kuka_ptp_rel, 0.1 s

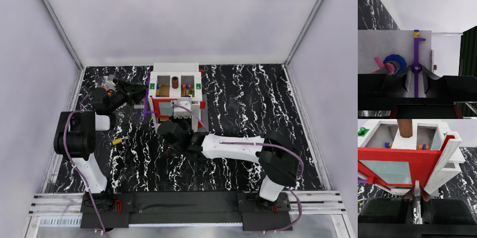R joints 65 98 63 0 62 29, 297 9 183, 97 -2 -25, -1 -100 5, 10. L joints 0 106 45 63 47 -92, 427 168 197, 69 -72 1, 0 1 100, 30. Camera -183 11 959, 52 1 -86, 0 -100 -1

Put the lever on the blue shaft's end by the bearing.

R: GRIP(0.0)
L: PTP_REL {A1 -0.19, A2 -0.08, A3 -0.03, A4 -0.04, A5 -0.19, A6 0.00}
L: GRIP(0.0)
